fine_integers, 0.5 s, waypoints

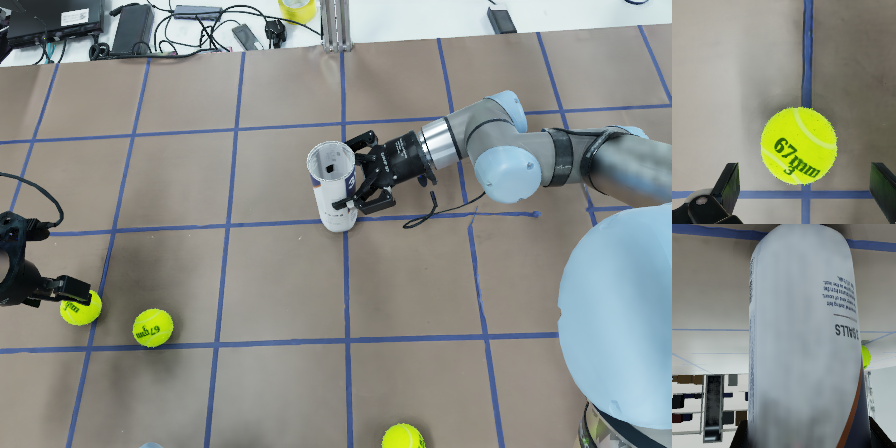R 557 14 131, -17 92 -34, -98 -18 0, 73. L 382 489 84, 1 0 -100, 0 -100 0, 87. Camera 187 -29 799, 41 5 -91, -2 -100 -6
55665,1378,13125,-16149,13502,11294,7345,38157,48941,8430,31383,50,140,8736

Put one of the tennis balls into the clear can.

55561,1261,12623,-16168,13571,11344,3353,38254,48984,3389,31364,48,96,8738
